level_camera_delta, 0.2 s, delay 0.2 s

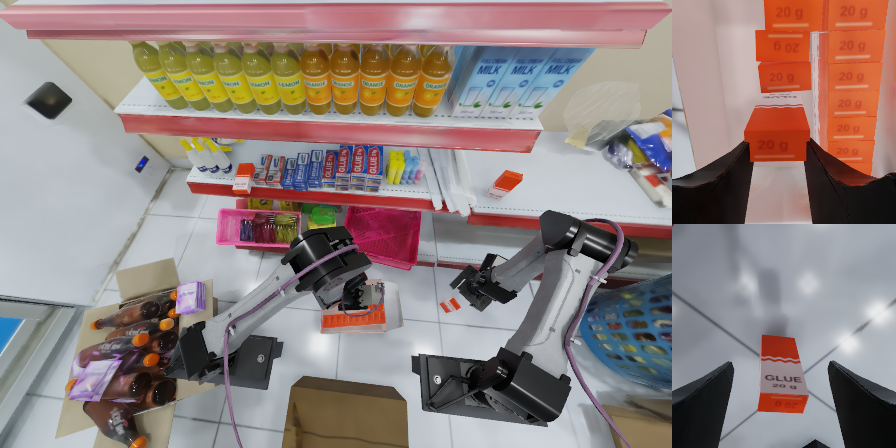R 437 866 140, 29 95 15, 64 -7 -77, 71. L 21 836 121, 48 88 0, 1 0 -100, 36. Camera 976, -4 89 46, 100 4 0

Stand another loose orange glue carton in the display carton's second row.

R482526485501499499501 L508534496500500501493
